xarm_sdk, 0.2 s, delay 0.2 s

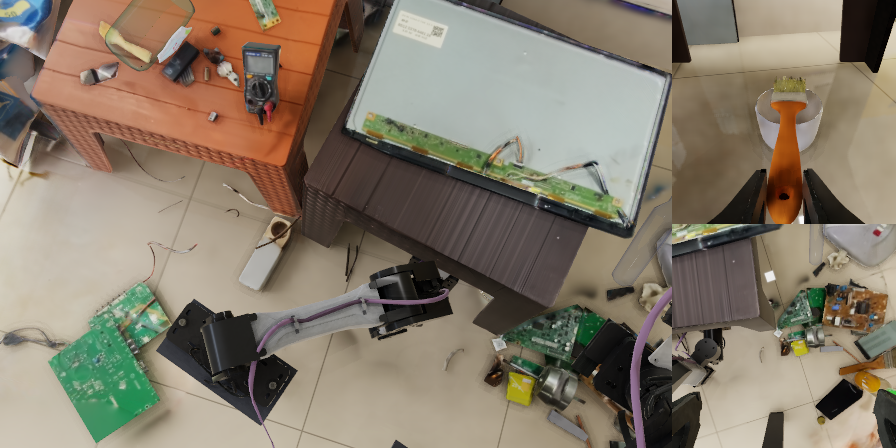R 271 -244 276, 45 0 -89, -1 -100 -1, 90. L 427 1 -250, 97 9 -20, 9 -100 -2, 18. Camera 53 29 1021, 21 14 -97, 56 -83 0
right.set_servo_cartesian([271.1, -244.1, 275.9, -179.4, -26.6, -0.9])
right.set_gripper_position(850)
left.set_servo_cartesian([426.6, 0.6, -250.0, -174.8, -78.2, 0.1])
left.set_gripper_position(172)

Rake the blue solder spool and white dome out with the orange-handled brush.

left.set_servo_cartesian([418.8, -1.6, -241.6, -176.1, -77.2, 3.7])
left.set_gripper_position(41)
